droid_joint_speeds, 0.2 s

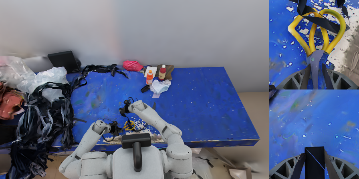R joints -52 -77 36 -66 55 43 4, 514 110 103, 33 63 -70, 60 -71 -36, 32. L joints 84 -48 -56 -90 -18 32 -44, 350 111 31, 15 -62 -77, -83 -51 24, 22. Camera -104 8 1305, 57 -3 -82, -7 -100 -2

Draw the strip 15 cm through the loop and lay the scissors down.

[-0.09, -0.33, 0.16, 0.33, 0.01, 0.02, -0.79, 1.00, 0.18, 0.05, 0.02, -0.22, 0.24, -0.11, 0.39, 1.00]
